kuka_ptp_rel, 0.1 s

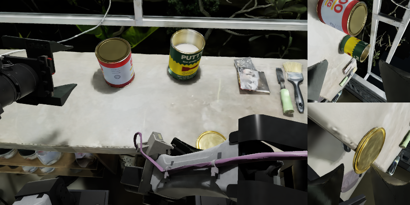R joints 78 98 36 -49 46 31, 132 -133 19, 64 -40 -65, 53 -38 76, 43. L joints 9 47 47 -36 14 -81, 278 200 241, 82 -11 -57, 56 -7 82, 87. Camera -9 -7 586, 50 2 -87, 2 -100 -1

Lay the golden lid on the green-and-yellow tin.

R: PTP_REL {A1 -0.80, A2 -0.32, A3 -0.63, A4 1.35, A5 0.13, A6 -1.25}
R: GRIP(42.2)
L: GRIP(86.8)
